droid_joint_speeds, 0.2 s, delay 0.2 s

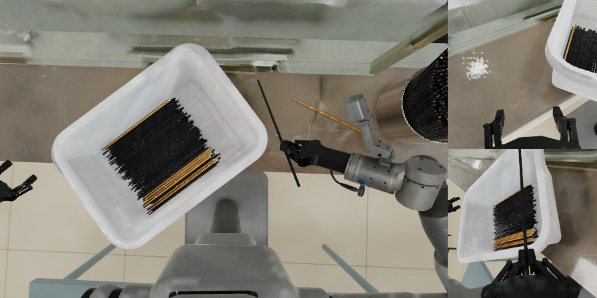R joints -18 77 28 -128 140 58 -13, 324 -133 246, 28 81 -51, 45 -58 -68, 5. L joints 76 48 -83 -96 -48 22 -72, 252 543 167, 71 -39 -59, -46 -89 4, 72. Camera 295 -6 837, 3 2 -100, 1 -100 -2

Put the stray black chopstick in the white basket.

[0.46, -0.27, -0.60, 0.15, -0.17, -0.13, 0.14, 1.00, 0.00, 0.00, 0.00, 0.00, 0.00, 0.00, 0.00, 0.00]
